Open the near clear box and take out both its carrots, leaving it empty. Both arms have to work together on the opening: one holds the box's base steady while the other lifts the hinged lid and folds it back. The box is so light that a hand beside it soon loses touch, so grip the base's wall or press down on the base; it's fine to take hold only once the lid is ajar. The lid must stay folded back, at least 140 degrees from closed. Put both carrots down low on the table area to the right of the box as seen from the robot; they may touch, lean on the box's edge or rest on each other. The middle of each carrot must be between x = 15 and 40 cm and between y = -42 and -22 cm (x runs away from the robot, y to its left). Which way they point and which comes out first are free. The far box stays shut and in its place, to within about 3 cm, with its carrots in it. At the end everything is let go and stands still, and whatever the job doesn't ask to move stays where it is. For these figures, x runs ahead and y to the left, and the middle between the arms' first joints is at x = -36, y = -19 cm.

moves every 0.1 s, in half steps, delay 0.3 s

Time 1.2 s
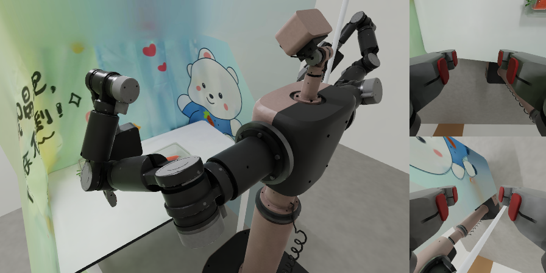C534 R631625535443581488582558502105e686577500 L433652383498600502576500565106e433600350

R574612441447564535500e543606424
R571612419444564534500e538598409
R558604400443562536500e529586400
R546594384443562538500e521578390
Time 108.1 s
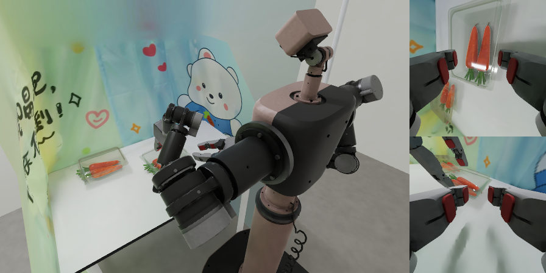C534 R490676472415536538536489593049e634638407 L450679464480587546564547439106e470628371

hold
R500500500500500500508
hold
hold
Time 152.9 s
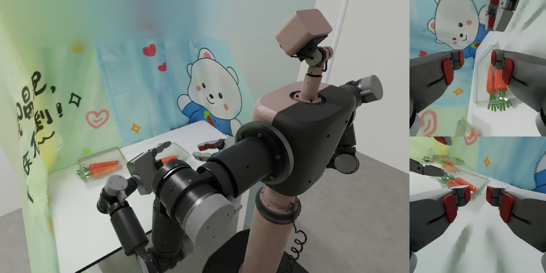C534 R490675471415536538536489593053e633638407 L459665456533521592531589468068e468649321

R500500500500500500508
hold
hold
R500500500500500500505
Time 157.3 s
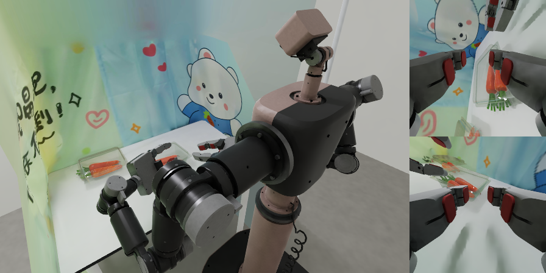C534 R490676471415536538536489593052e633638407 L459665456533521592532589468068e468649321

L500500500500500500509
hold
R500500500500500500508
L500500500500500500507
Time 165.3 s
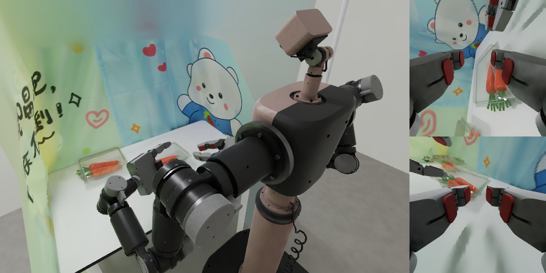C534 R490676471415536538536489593053e633638407 L459665456533521592532589468064e468649321

R500500500500500500506
L500500500500500500508
hold
hold
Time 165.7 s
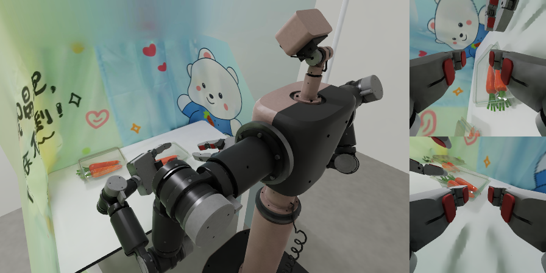C534 R490676471415536538536489593045e633638407 L459665456533521592532589468073e468649321

L500500500500500500509
R500500500500500500507
hold
L500500500500500500509
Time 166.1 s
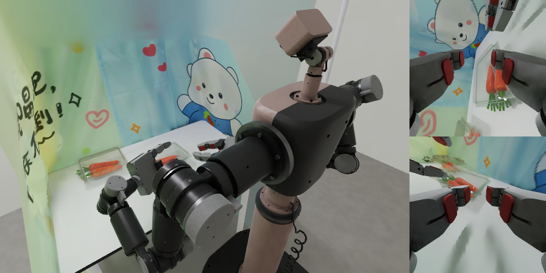C534 R490676471415536538536489593048e633638407 L459665456533521592532589468071e468649321

R500500500500500500509
hold
L500500500500500500506
R500500500500500500506
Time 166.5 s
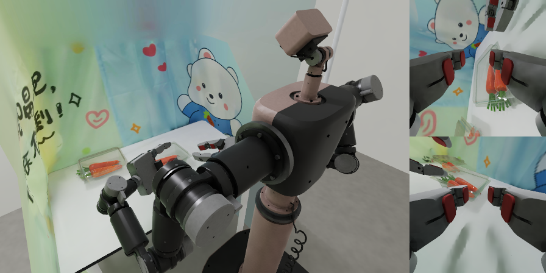C534 R490676471415536538536489593051e633638407 L459665456533521592532589468068e468649321

hold
hold
hold
L500500500500500500505
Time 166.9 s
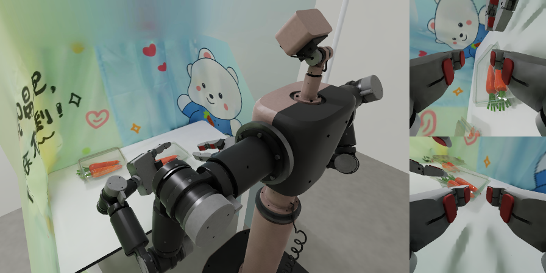C534 R490676471415536538536489593051e633638407 L459665456533521592532589468074e468649321

R500500500500500500507
hold
L500500500500500500509
R500498500500500500507
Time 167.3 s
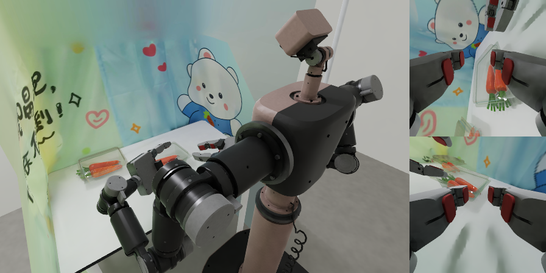C534 R490676471415536538536489593051e633638407 L459665456533521592532589468067e468649321

hold
L500500500500500500509
hold
hold
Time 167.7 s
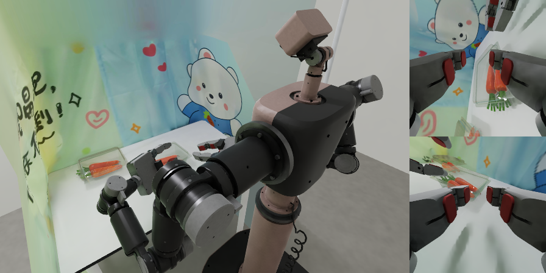C534 R490675471415536538536489593050e633638407 L459665456533521592532589468074e468649321

R500500500500500500507 L498500500500500500508
hold
hold
R500500502500500500507 L500500500500500500506
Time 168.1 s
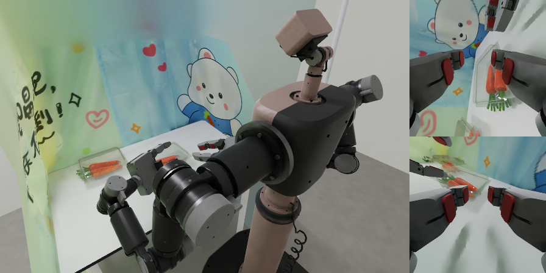C534 R490675471415536538536489593051e633638407 L459665456533521592532589468067e468649321

hold
L500500500500500500505
hold
hold
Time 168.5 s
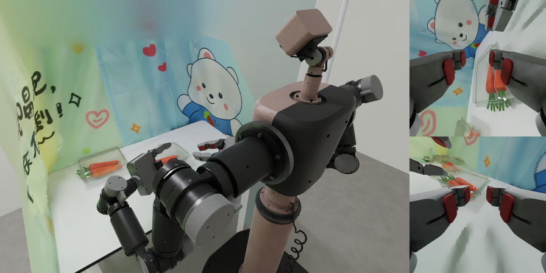C534 R490676472415537538536489593051e633638407 L459665456533521592532589468072e468649321

R500500500500500500507 L500500500500500500507
hold
hold
R500500500500500500509 L500500500500500500510
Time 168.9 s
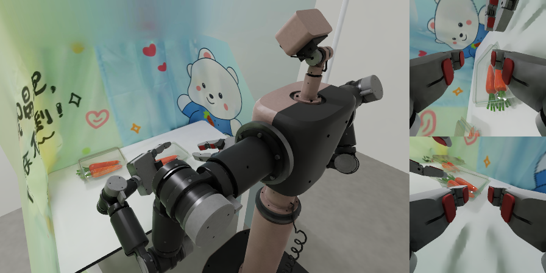C534 R490676472415537538536489593051e633638407 L459665456533521592532589468072e468649321

hold
hold
R500500500500500500506 L500500500500500500509
hold
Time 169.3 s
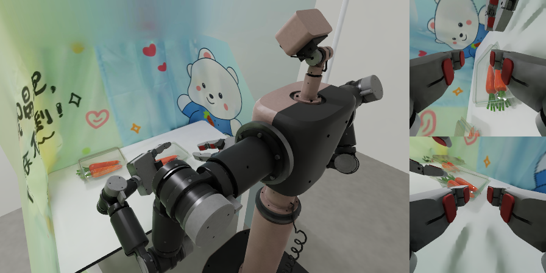C534 R490676472415537538536489593048e633638407 L459665456533521592532589468067e468649321

hold
L500500500500500500508
hold
R500500500500500500509
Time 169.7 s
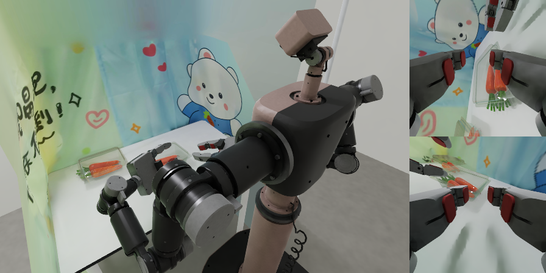C534 R490676472415537538536489593051e633638407 L459665456533521592532589468073e468649321

hold
hold
R500500500500500500505 L500500500498500500506
hold
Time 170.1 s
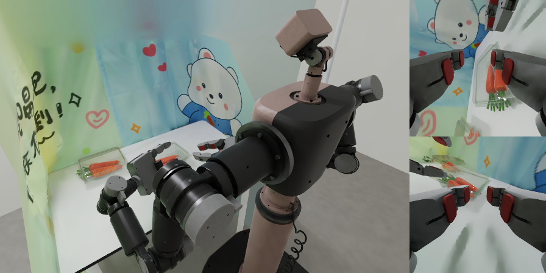C534 R490676472415537538536489593048e633638407 L459665456533521592532589468068e468649321

R500500500500500500506
L500500500500500500510
hold
R500500500500500500508
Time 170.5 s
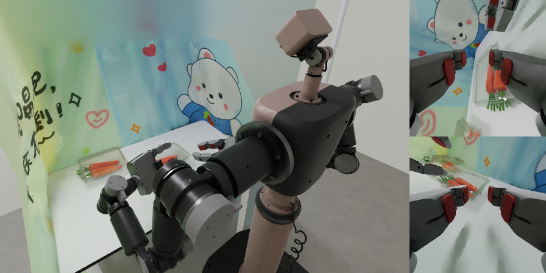C534 R490676472415537538536489593050e633638407 L459665456533522592532589467073e468649321

L500500500500500500509
hold
hold
L500500500500500500506
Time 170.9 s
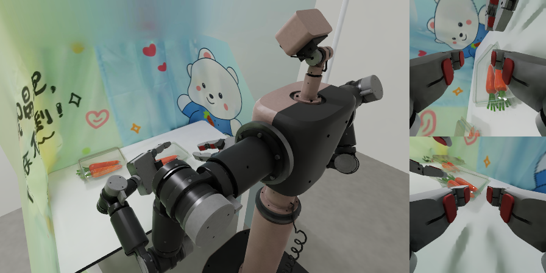C534 R490676472415537538536489593048e633638407 L459665456533522592532589467071e468649321

R500500500500500500507
hold
L500500500500500500505
R500500500500500500508
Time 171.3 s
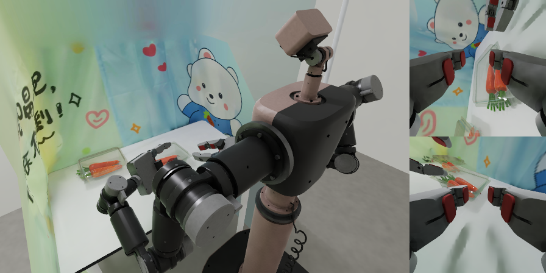C534 R490676472415537538536489593052e633638407 L459665456533522592532589467068e468649321

L500500500500500500505
hold
hold
L500500500500500500508
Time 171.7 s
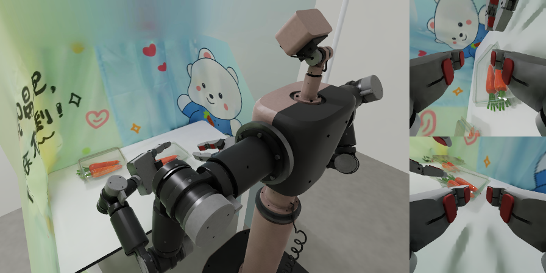C534 R490676472415537538536489593049e633638407 L459665456533522592532589467072e468649321

R500500500500500500507
hold
L500500500500500500508
R500500500500500500508
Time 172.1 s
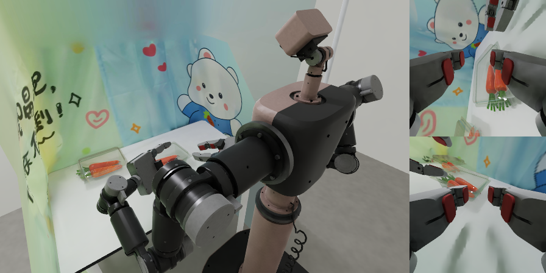C534 R490676472415537538536489593050e633638407 L459665456533522592532589467064e468649321

hold
L500500500500500500509
hold
hold
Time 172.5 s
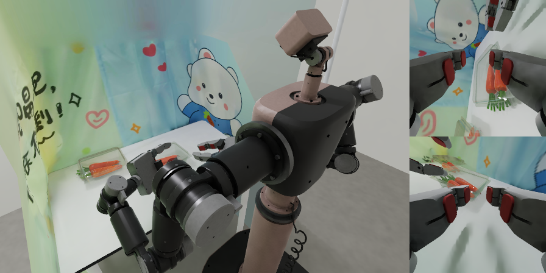C534 R490676472415537538536489593050e633638407 L459665456533522592532589467073e468649321

R500500500500500500506 L500500500500500500505
hold
L500500500500500500505
R500500500500500500509 L500500500500500500505
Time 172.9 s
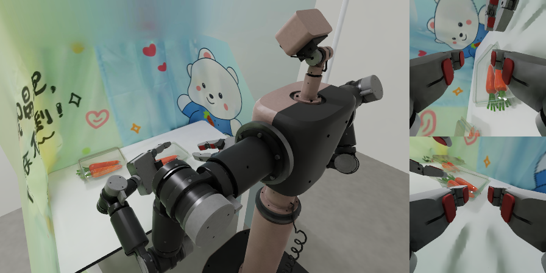C534 R490676472415537538536489593051e633638407 L459665456533522592532589467069e468649321

hold
L500500500500500500505
R500500500500500500505
hold
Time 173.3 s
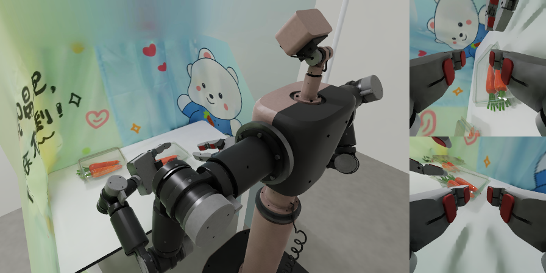C534 R490676472415537538536489593048e633638407 L459665456533522592532589467069e468649321

R500500500500500500505 L500500500500500500506
hold
hold
R500500500500500500507 L500500500500500500508
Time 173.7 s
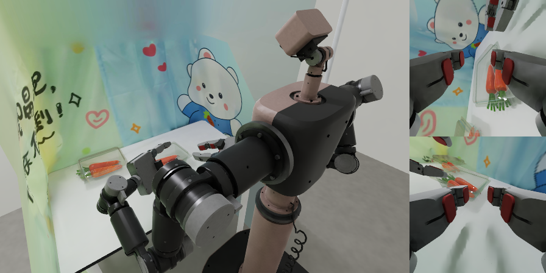C534 R490676472415537538536489593052e633638407 L459665456533522592532589467072e468649321

hold
hold
R500500500500500500506 L500500500500500500509
hold
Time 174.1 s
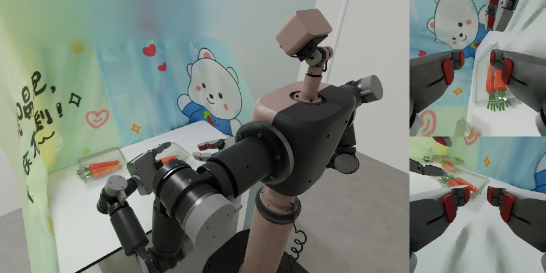C534 R490676472415537538536489593048e633638407 L459665456533522592532589467063e468649321

hold
L500502498500500500508
hold
R500500500500500500507
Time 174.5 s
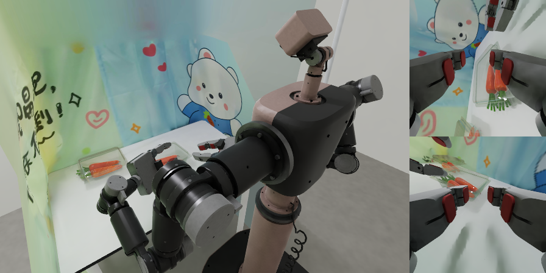C534 R490676472415537538536489593052e633638407 L459665456533522592532589467073e468649321

hold
hold
R500500500500500500508 L500500500500500500506
hold
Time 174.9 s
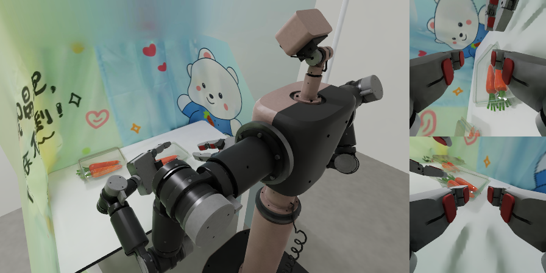C534 R490676472415537538536489593045e633638407 L459665456533522592532589468064e468649321

hold
R500500500500500500505 L500500500500500500508
hold
R500500500500500500505
